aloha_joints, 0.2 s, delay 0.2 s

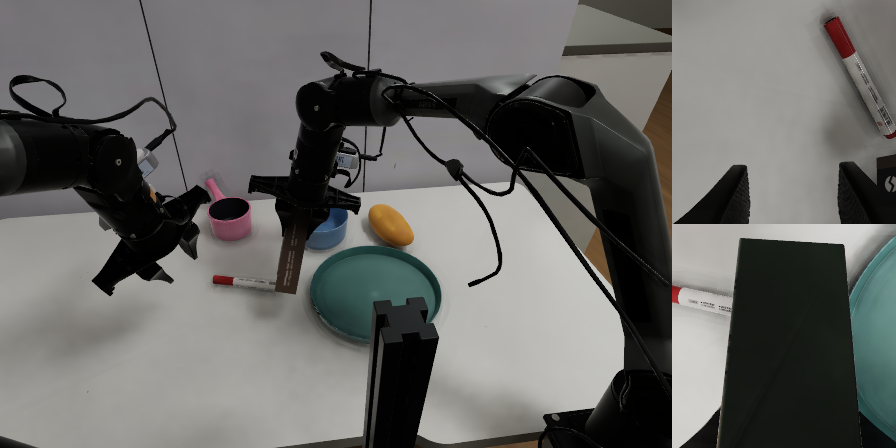R joints 43 122 -102 3 61 51, 349 32 140, 12 22 -97, -15 -96 -24, 27. L joints -22 77 -45 5 42 -70, 268 201 166, 36 -11 -93, 62 -71 32, 37. Camera -194 54 563, 79 -12 -61, -15 -99 0
[-0.380, 1.351, -0.777, 0.081, 0.729, -1.216, 0.37, 0.751, 2.125, -1.788, 0.044, 1.063, 0.890, 0.27]

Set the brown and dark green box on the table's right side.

[-0.413, 1.699, -1.020, 0.044, 0.772, -1.443, 0.36, 0.706, 2.000, -1.607, -0.101, 1.063, 0.566, 0.22]
